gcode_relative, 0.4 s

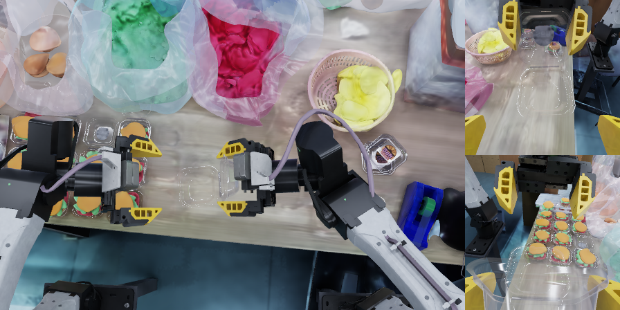R 241 12 255, -4 96 -27, 99 6 8, 75. L 234 134 257, 7 -92 -38, -100 -9 2, 94. Camera 107 -8 953, 25 1 -97, 3 -100 0

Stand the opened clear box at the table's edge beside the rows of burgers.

T1 G91 G1 X0.2 Y1.3 Z0.0 A-0.1 B-0.1 C0.2 S73.1
T2 G91 G1 X2.4 Y-36.8 Z-14.5 A17.7 B3.5 C-0.3 S94.0
